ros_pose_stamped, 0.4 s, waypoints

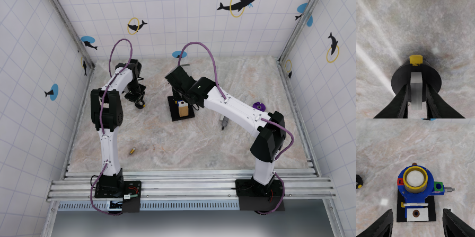R 364 11 248, 70 13 -70, 17 -99 -2, 49. L 443 250 43, 1 1 -100, 88 -47 0, 18. Camera -174 2 945, 49 4 -87, 0 -100 -4
right_pose: {position: {x: 0.3644, y: 0.0113, z: 0.2482}, orientation: {x: -0.919, y: -0.073, z: -0.386, w: 0.041}}
right_gripper: {position: 0.0491}
left_pose: {position: {x: 0.4432, y: 0.2495, z: 0.0434}, orientation: {x: -0.858, y: -0.514, z: -0.005, w: 0.001}}
left_gripper: {position: 0.0178}

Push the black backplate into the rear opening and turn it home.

right_pose: {position: {x: 0.3645, y: 0.0112, z: 0.2483}, orientation: {x: -0.919, y: -0.073, z: -0.386, w: 0.041}}
right_gripper: {position: 0.0478}
left_pose: {position: {x: 0.4428, y: 0.2496, z: 0.0411}, orientation: {x: -0.858, y: -0.514, z: -0.003, w: 0.003}}
left_gripper: {position: 0.0000}
